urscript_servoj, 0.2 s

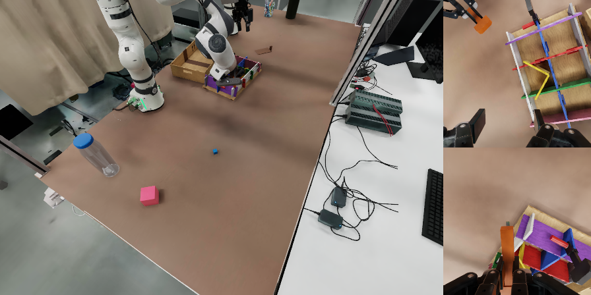R joints 41 -1 -26 -140 51 135 43, 444 -289 186, -5 57 -82, -91 -36 -20, 14. L joints -53 14 -7 -99 11 127 48, 378 -56 333, 24 -15 -96, -88 38 -28, 66. Camera 852 -1152 858, -30 50 -81, 88 48 -2
servoj([0.7173, -0.0210, -0.4490, -2.4498, 0.8937, 2.3478, 0.7468]) # right
rq_move(214) # right
servoj([-0.9334, 0.2367, -0.1265, -1.7202, 0.1992, 2.2079, 0.8396]) # left
rq_move(66) # left

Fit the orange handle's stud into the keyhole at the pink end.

servoj([0.7940, -0.0271, -0.3783, -2.4277, 1.0857, 2.3814, 0.9154]) # right
rq_move(255) # right
servoj([-0.8788, 0.3028, -0.1193, -1.5699, 0.0153, 2.0566, 0.7310]) # left
